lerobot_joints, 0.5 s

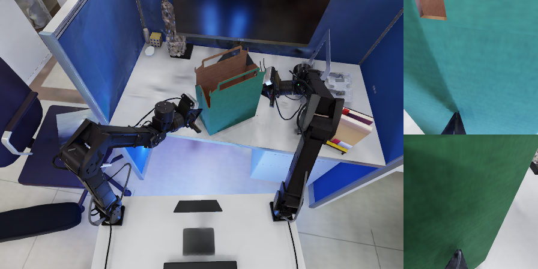R joints -15 121 98 -55 -67 -86, 462 -249 141, 28 88 -38, 96 -26 12, 0. L joints -35 98 46 37 13 7, 364 -15 134, 60 -75 -27, -78 -63 0, 0. Camera -164 0 858, 50 -2 -86, -3 -100 1
{"right_j1.pos": -14.8, "right_j2.pos": 121.3, "right_j3.pos": 98.3, "right_j4.pos": -54.6, "right_j5.pos": -67.3, "right_j6.pos": -86.5, "right_grip.pos": 0, "left_j1.pos": -35.5, "left_j2.pos": 98.4, "left_j3.pos": 45.7, "left_j4.pos": 37.1, "left_j5.pos": 13.3, "left_j6.pos": 6.6, "left_grip.pos": 0}

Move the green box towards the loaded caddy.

{"right_j1.pos": -15.8, "right_j2.pos": 123.0, "right_j3.pos": 99.0, "right_j4.pos": -63.5, "right_j5.pos": -67.0, "right_j6.pos": -96.4, "right_grip.pos": 0, "left_j1.pos": -39.5, "left_j2.pos": 100.3, "left_j3.pos": 44.4, "left_j4.pos": 42.7, "left_j5.pos": 8.6, "left_j6.pos": 4.7, "left_grip.pos": 0}
